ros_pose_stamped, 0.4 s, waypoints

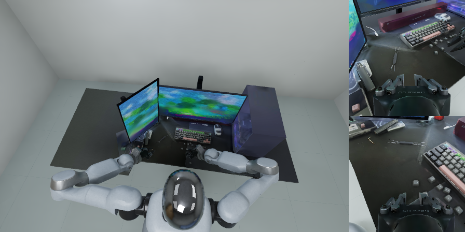R 470 -55 45, 38 52 -76, 81 -58 0, 30. L 434 204 120, 61 -47 -64, -60 -80 1, 25. Camera -105 38 1426, 55 2 -83, 8 -100 3
right_pose: {position: {x: 0.4697, y: -0.0549, z: 0.0448}, orientation: {x: -0.835, y: -0.429, z: -0.308, w: 0.156}}
right_gripper: {position: 0.0298}
left_pose: {position: {x: 0.4342, y: 0.2045, z: 0.1204}, orientation: {x: 0.859, y: -0.287, z: 0.401, w: 0.138}}
left_gripper: {position: 0.0247}

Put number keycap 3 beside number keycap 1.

right_pose: {position: {x: 0.4968, y: -0.0377, z: 0.0371}, orientation: {x: -0.831, y: -0.405, z: -0.342, w: 0.166}}
right_gripper: {position: 0.0309}
left_pose: {position: {x: 0.4341, y: 0.2045, z: 0.1203}, orientation: {x: 0.859, y: -0.287, z: 0.401, w: 0.138}}
left_gripper: {position: 0.0261}
